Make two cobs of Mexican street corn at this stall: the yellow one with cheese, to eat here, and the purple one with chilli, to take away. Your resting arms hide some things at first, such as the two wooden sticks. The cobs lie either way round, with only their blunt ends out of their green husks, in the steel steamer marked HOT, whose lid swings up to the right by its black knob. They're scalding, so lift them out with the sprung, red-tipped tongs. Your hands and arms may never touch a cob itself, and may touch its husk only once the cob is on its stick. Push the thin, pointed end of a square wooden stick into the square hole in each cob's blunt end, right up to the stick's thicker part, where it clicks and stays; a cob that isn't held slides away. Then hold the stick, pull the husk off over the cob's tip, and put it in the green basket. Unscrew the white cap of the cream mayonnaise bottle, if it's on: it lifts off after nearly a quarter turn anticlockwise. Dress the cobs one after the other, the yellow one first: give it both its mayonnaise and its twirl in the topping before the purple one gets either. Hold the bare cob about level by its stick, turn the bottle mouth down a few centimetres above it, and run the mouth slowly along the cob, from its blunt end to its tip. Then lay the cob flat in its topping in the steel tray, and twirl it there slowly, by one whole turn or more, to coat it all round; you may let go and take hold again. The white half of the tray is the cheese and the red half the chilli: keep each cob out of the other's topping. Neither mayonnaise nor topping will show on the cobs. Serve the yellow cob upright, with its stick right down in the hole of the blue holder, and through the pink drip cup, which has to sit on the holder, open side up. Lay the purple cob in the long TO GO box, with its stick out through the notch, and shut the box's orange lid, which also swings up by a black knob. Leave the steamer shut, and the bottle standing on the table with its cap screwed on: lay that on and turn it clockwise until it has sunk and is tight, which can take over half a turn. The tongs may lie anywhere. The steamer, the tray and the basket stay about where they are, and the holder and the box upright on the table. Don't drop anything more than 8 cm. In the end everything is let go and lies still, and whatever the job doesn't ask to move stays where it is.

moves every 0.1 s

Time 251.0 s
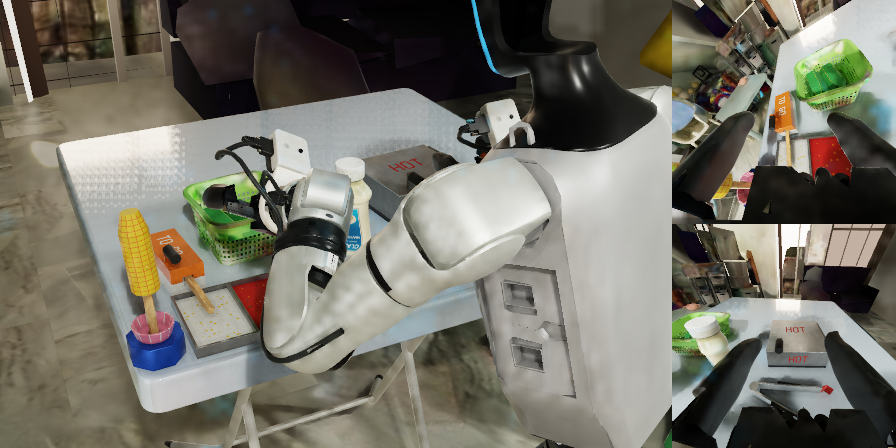C529 R541613495453515587588500548077e604588462 L469616461440539570578549539077e493608389

R502502500 L508495500505503502500
R502503500 L504497499503502501500
R501502500 L502499499
hold
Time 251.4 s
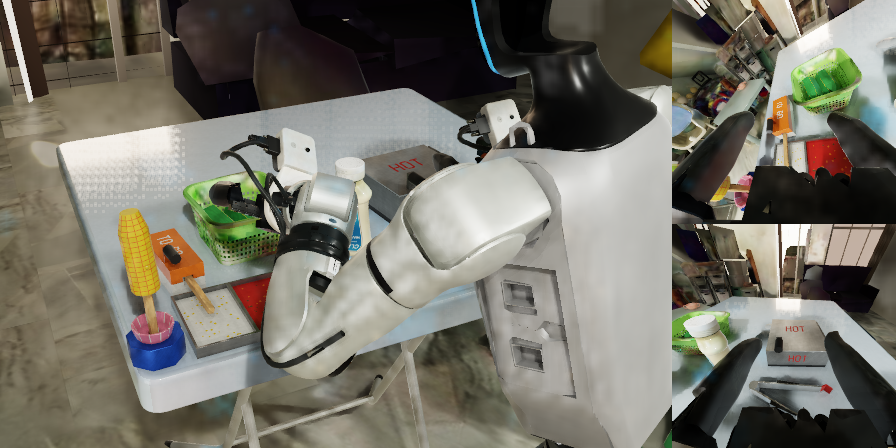C529 R541613495453516587588499548077e604588462 L471615461442536573579548538077e493608388

hold
hold
hold
hold
